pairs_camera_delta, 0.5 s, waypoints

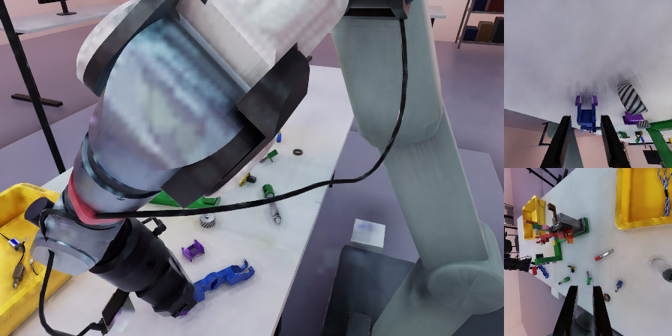R 21 -274 1036, -44 90 8, 32 7 95, 17. L -118 219 585, 37 62 69, -56 -44 70, 39. Camera 538, -1 -84 -54

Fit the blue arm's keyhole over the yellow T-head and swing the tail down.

R: position x=+0 y=+0 z=+0 grip=-1 | L: position x=+6 y=+9 z=+12 rotation rx=+0.0 ry=+0.0 rz=+0.0 grip=-39
